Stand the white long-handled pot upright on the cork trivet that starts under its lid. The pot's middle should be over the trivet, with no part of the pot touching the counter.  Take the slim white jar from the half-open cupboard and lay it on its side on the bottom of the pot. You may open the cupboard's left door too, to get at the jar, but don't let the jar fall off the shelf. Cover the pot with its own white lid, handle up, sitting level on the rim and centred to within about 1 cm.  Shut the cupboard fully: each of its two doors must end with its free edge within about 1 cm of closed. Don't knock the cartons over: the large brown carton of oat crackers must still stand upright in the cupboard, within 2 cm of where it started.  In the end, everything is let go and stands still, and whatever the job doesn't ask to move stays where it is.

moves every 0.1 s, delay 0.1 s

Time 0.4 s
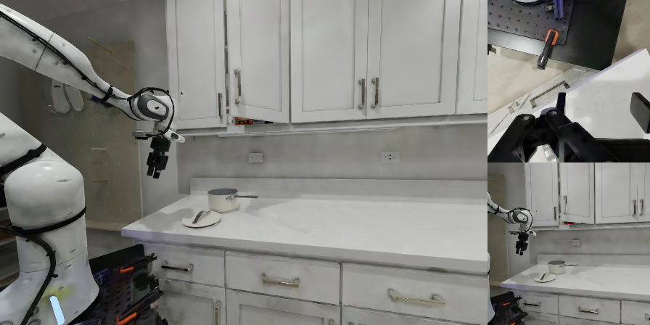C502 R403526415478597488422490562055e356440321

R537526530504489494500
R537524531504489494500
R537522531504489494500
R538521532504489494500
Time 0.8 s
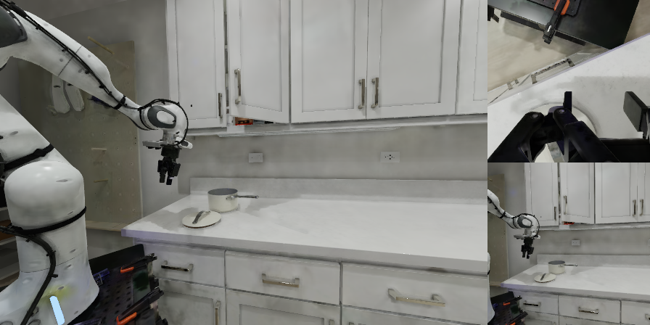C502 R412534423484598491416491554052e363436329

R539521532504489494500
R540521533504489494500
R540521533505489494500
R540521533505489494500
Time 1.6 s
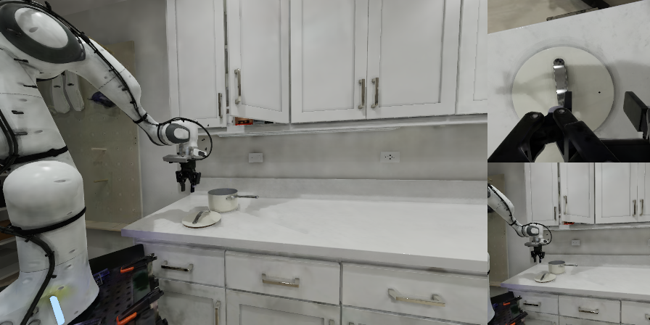C502 R430547440495600499407496536052e376433345

R525509519502493496500
R524508517503494496500
R521507515503495497500
R519506513502495497500
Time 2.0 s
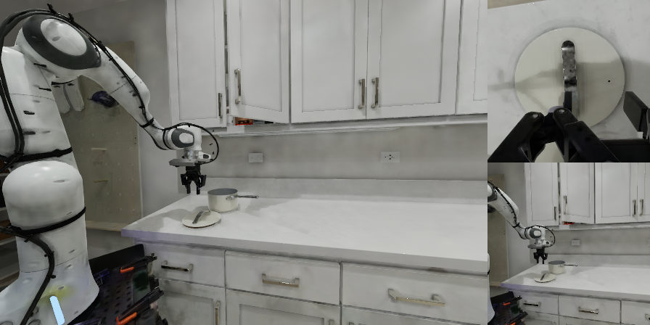C502 R435551445498600501405498531052e380434350

R518504511501496497500
R517503510501496497500
R516503509502496498500
R516503509502496498500
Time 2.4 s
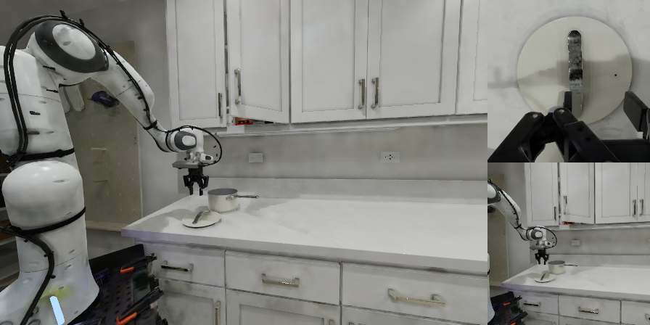C502 R437553447499600502404499529052e383434353

R515503508502497498500
R513501507501497498500
R511499505501498498500
R510498504
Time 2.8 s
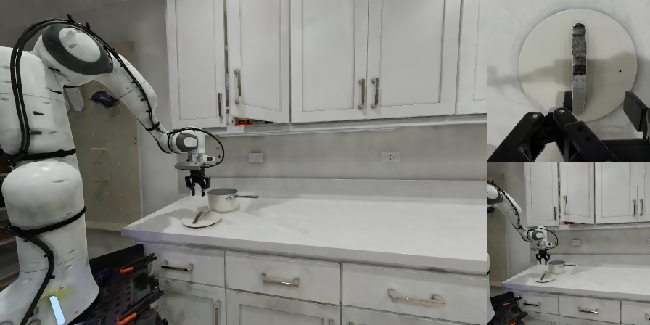C502 R439554448499600503404499527052e384434354

R509498503
R509498502
R509498502
R507498502
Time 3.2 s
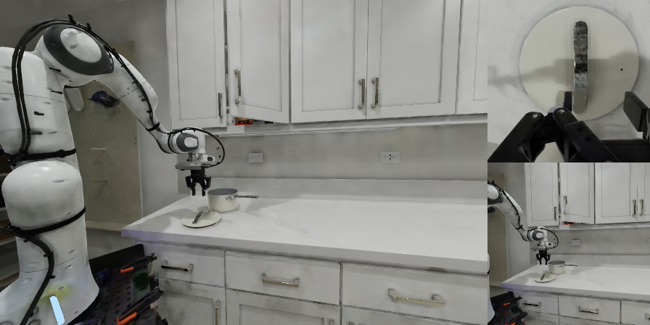C502 R440554449500600503404499527052e385434354

R505499501
R502500501
hold
hold
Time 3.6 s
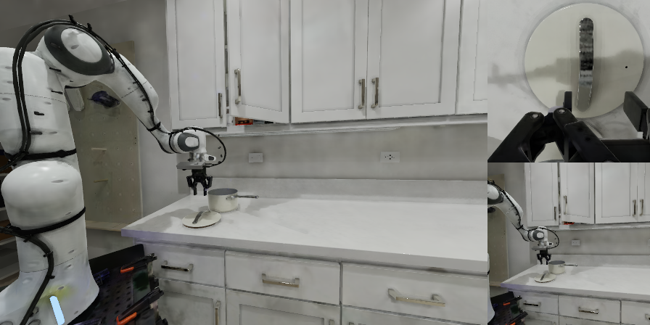C502 R441553449501600504403500526052e385434355

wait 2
R501514501
R502529502
R502538502
R502545501
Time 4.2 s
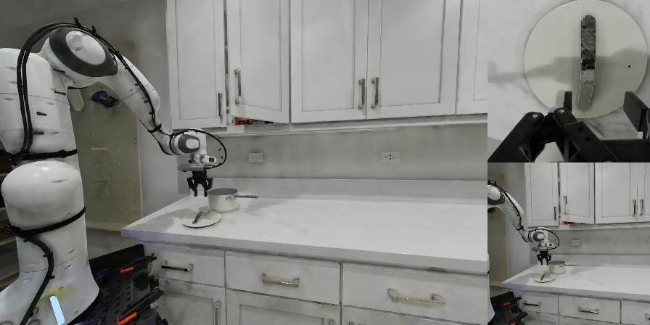C502 R442558450501600504403500525052e388435358

R501544500
R501539500
R500527499
R499521499
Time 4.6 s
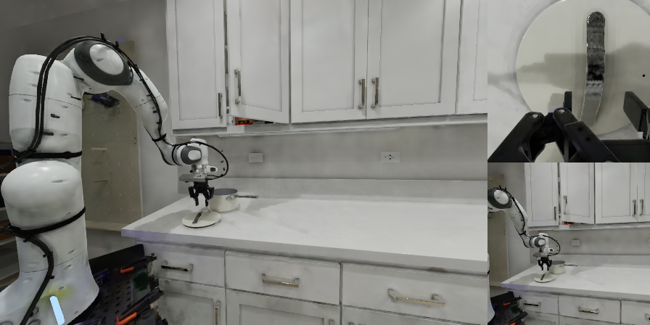C502 R443570451500600504403500524052e393437364

R499517498500503499500
R499515498500503499500
R498512497500503499500
R498511497500503500500
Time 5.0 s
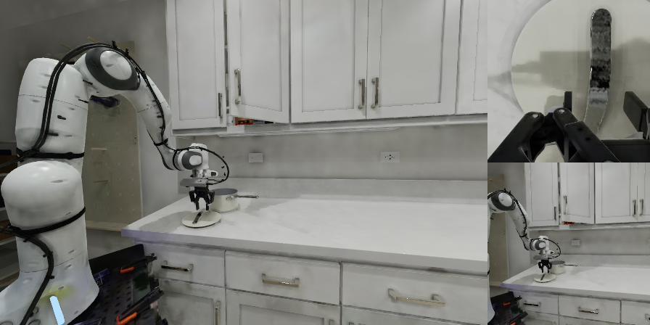C502 R443575451501600504403500524052e396439367

R498510496500503500500
R498510496500503500500
R498511497500503500500
R498511497499503499500
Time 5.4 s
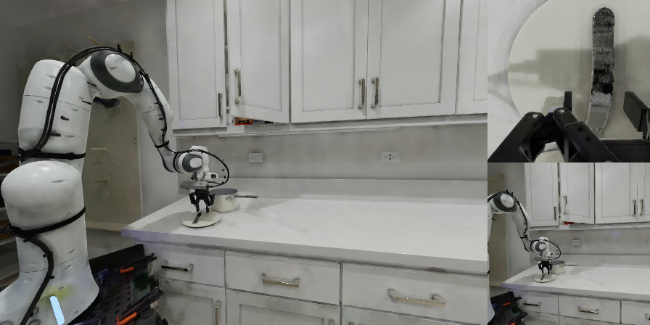C502 R443578451500600504403499524052e397440368

R497509496499503499500
R497506497500503499500
R497503497500503500500
R497501497500503500500
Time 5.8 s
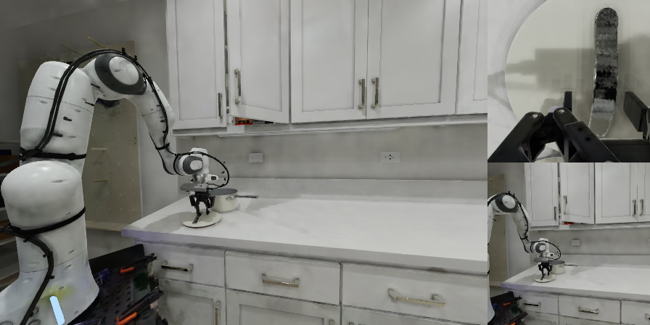C502 R443580451501600503403500524052e398440369

R497500497500503500500
R497500497500503500500
R497500497
R497500497
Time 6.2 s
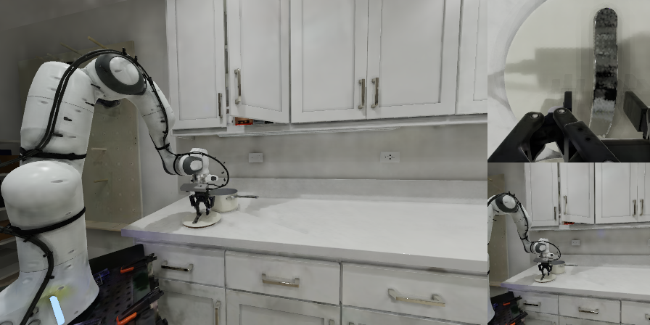C502 R443580451501600503403500526052e398440369

R498499498
R498499499
R499498499
R499498499
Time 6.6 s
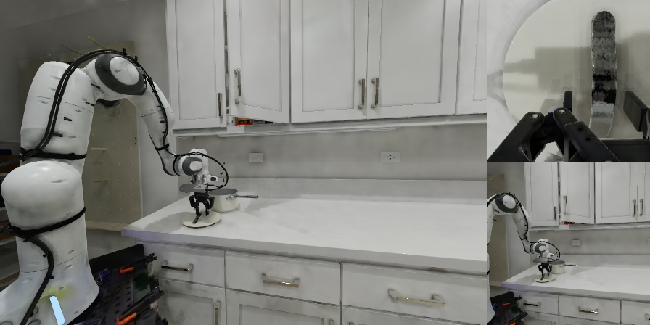C502 R443580451501600503404500527052e398440369

R499497499
R500497499
R500498499
hold
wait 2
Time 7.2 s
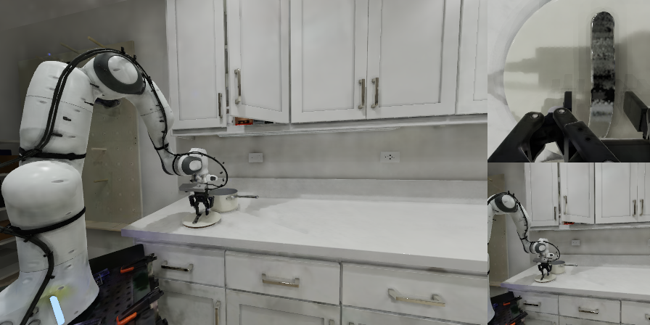C502 R443580451501600504404500527052e398440369

hold
hold
R500500501500500500460
R500500500500500500460
R500500500500500500460
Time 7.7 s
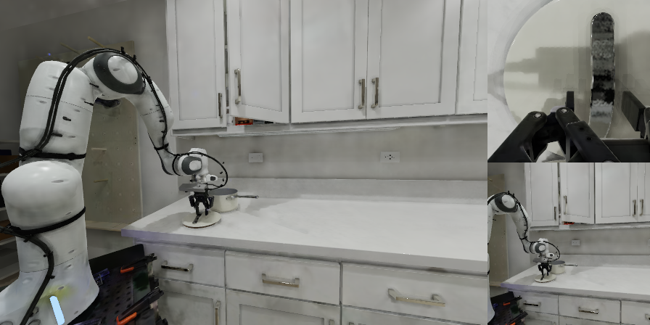C502 R443580450501600503404500527039e398440369

R500500500500500500461
R500500500500500500470
R500500500500500500479
R500500500500500500479
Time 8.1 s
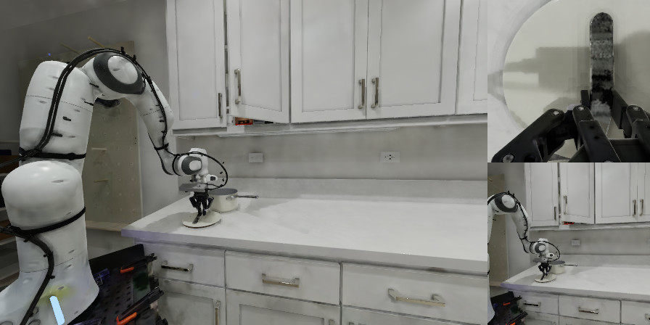C502 R443580450501600504404500527022e397439368

R500500500500500500479
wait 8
R500486500
R500471500
R489466490500496500490
R479464481500493500490
R478472482500493500490
R468482491500493501490
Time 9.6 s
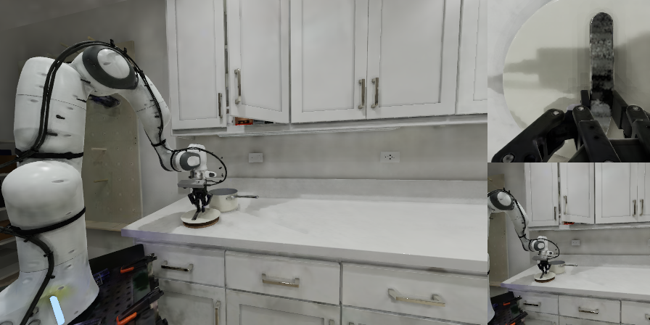C502 R440573447502600503403501523022e393438364

R461490503500493501490
R454495512501492501490
R463496513501494501490
R466495519501496501490
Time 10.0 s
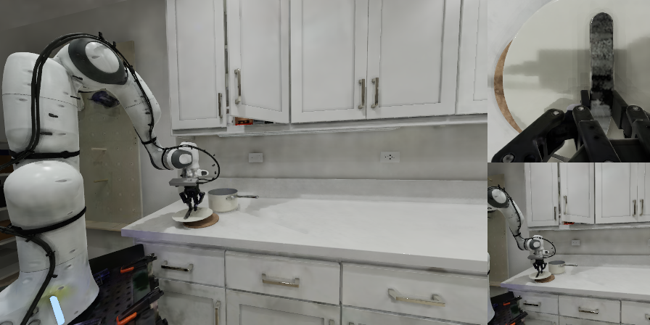C502 R428573448501600502401501516022e388436361

R468493524
R465493530502498501490
R472493528
R472493532501498500490
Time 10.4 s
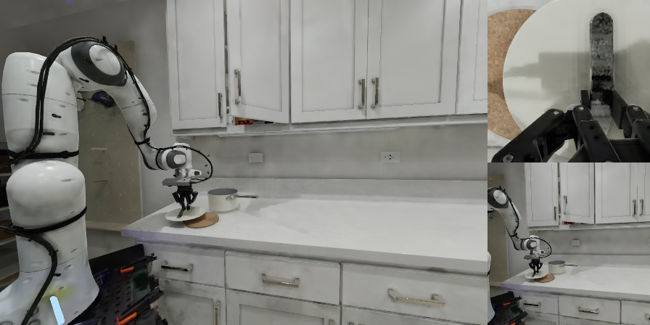C502 R418573453501600503401501513022e386436362

R471494536
R468496540501498501490
R474497534
R473498535
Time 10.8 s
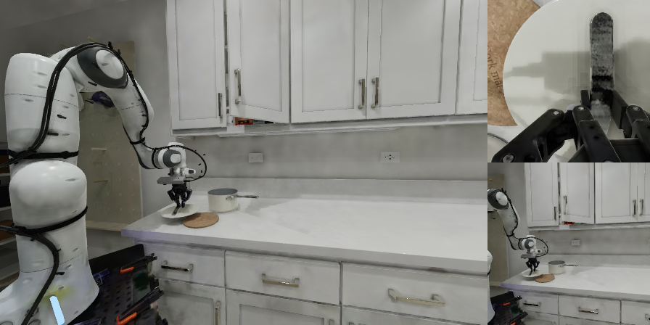C502 R408572460501600504401500511022e386437365

R473498536499498500490
R468498539
R473498534
R472501535499498501490
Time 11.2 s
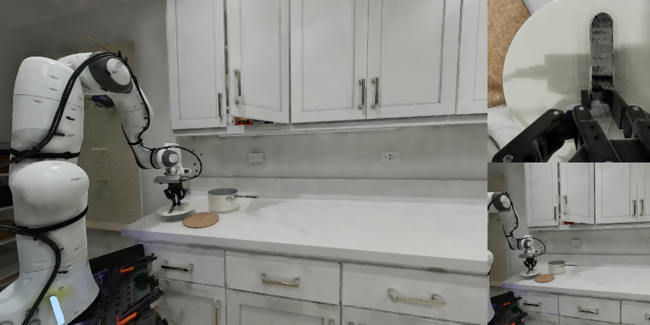C502 R399572468501600505400501509022e386438369

R474504534
R475506534
R480505530
R487510523
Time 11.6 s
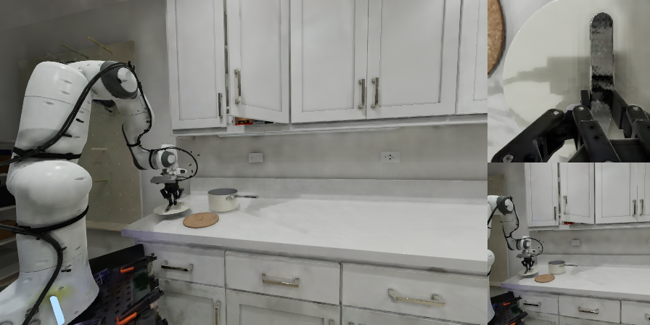C502 R392573474501600505400501508022e387440374

R494513517
R499515513
R500514512
R500511514
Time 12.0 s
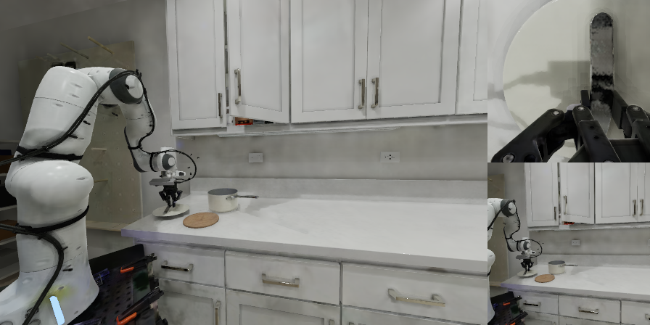C502 R390578475501600503400501508022e388442378

R501508514
R501506514
R501506514
R501507514
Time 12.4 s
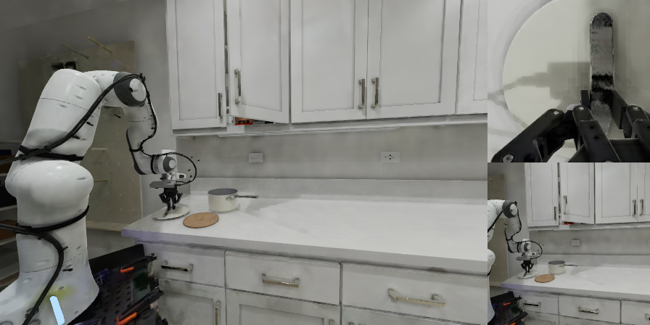C502 R390581475501600502400500508022e389443380

R500507514
R500505513
R501502513
R501501512
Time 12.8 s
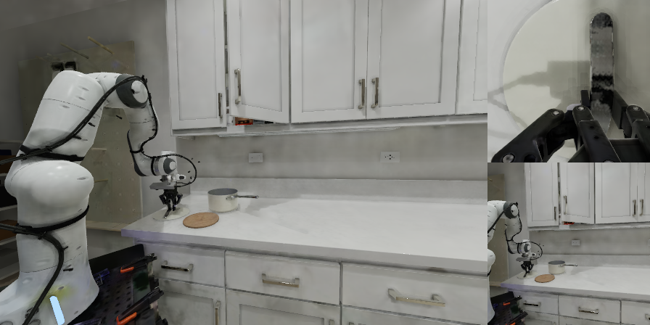C502 R390582476501600503400500508022e390444381

R501501512
R501501512
R501501512
R500501511
R500500508
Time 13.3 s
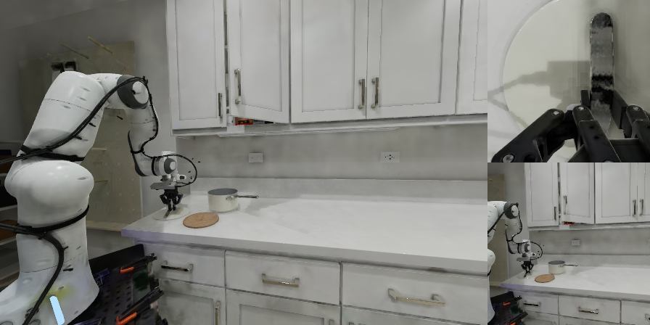C502 R390582478501600503400500508022e390444382

R500500504
hold
hold
hold
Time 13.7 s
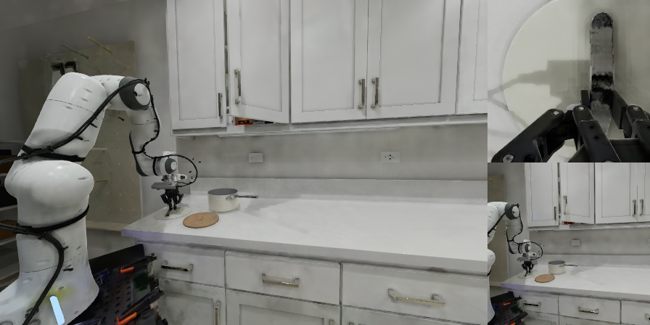C502 R390582479500600504400500508022e391445383

R500500498
R500500498
R500500498
R500500498
R500500498
R500500498
R500500498
R500500498
R500500498
R500500498
R500500498
R500500498
R500500498
R500500498499499500524
R500500498499499500524
R500500498499499500524
R500500498499499500515
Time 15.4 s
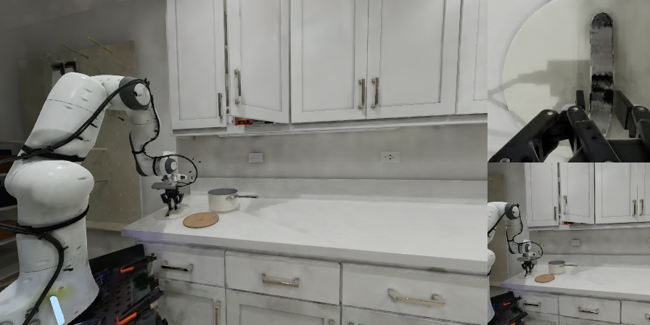C502 R390582479500600504400500508040e391445383

R500500498499499500506
hold
hold
hold
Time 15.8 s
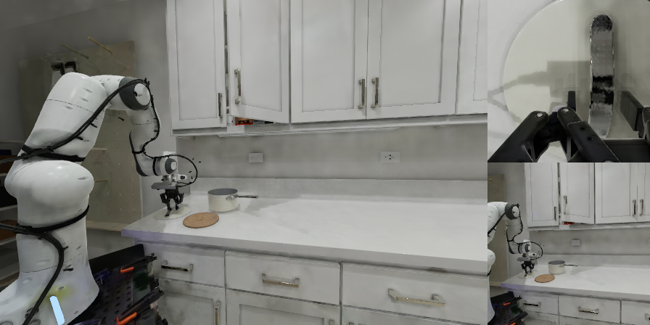C502 R390582478501600503400500508046e391445383

hold
hold
hold
hold
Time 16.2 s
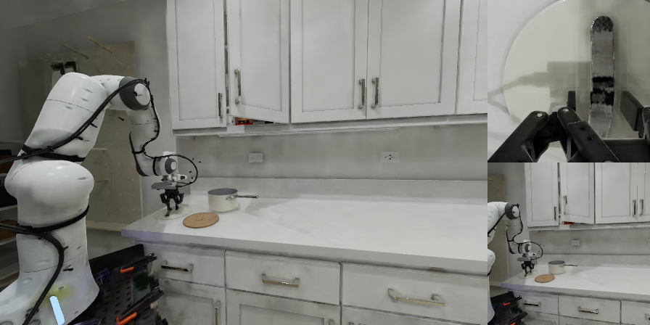C502 R390582478501600503400500507046e390444382

R499481500
R499463499
R505447497502500500500
R510438493
R527442484505499501500
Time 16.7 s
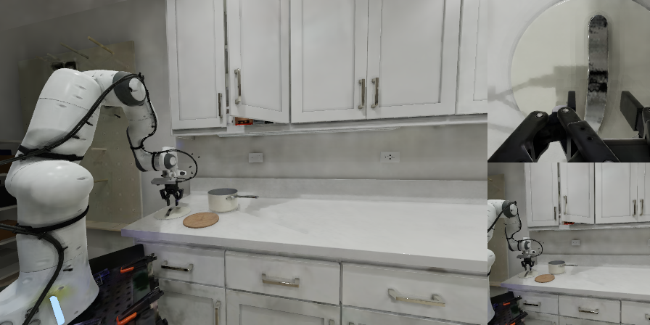C502 R391571479501600504400501506046e388441376

R541450475507499501500
R546462471507498501500
R545471469507498501500
R541475472507498500500
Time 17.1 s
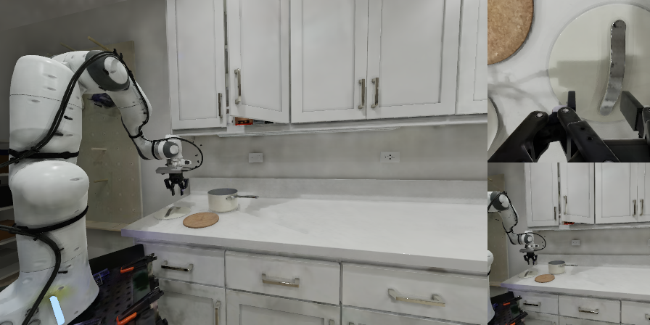C502 R403557473500600510400500504046e384436364

R526484481505499500500
R525484483506499500500
R527483484507499501500
R534479482508499501500
